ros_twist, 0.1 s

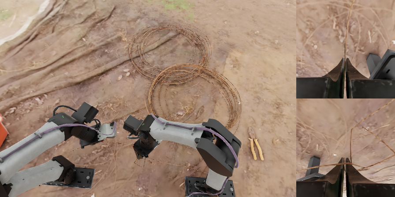R 103 5 361, -8 4 -100, -65 -76 2, 3. L 141 221 384, 9 -31 -95, -96 -27 -1, 2. Camera -102 -26 1157, 55 2 -84, 7 -100 3

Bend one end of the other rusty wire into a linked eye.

right_twist: {linear: {x: -0.002, y: -0.009, z: 0.000}, angular: {x: -0.01, y: 0.01, z: -0.02}}
right_gripper: {position: 0.014}
left_twist: {linear: {x: 0.000, y: 0.000, z: 0.000}, angular: {x: 0.00, y: 0.00, z: 0.00}}
left_gripper: {position: 0.000}
